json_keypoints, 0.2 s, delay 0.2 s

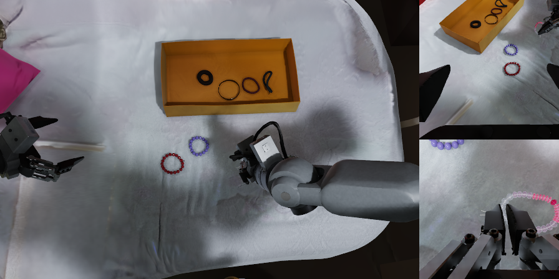R 440 -49 40, 41 23 -88, 48 -88 0, 8. L 422 314 317, 45 -65 -61, -82 -57 -1, 98. Camera 125 54 1104, 34 -2 -94, -5 -100 0
{"right": {"points": [390.6, -76.0, 146.2, 433.3, -36.6, 40.2, 446.8, -61.2, 40.2]}, "left": {"points": [367.5, 391.0, 391.2, 373.5, 279.7, 317.1, 470.6, 347.4, 317.8]}}

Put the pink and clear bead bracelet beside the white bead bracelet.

{"right": {"points": [389.4, -81.4, 130.3, 434.3, -45.4, 24.5, 443.8, -63.0, 24.4]}, "left": {"points": [367.5, 390.8, 391.2, 373.3, 279.5, 317.1, 470.5, 347.2, 317.8]}}
